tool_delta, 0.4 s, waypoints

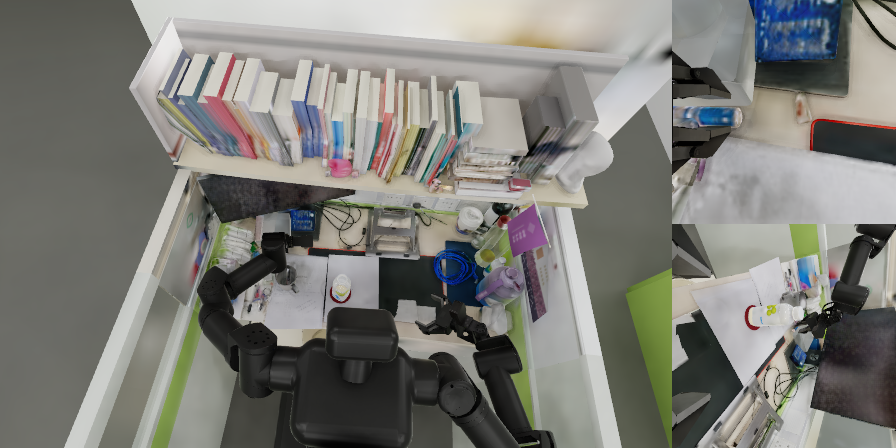R 317 1234 347, -74 42 52, 57 0 82, 106. L -193 1395 654, -3 94 35, 5 35 -94, 30. Camera 1435, 2 88 48, 100 -2 0

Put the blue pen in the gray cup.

R500500500500500500501 L495507522499502502501
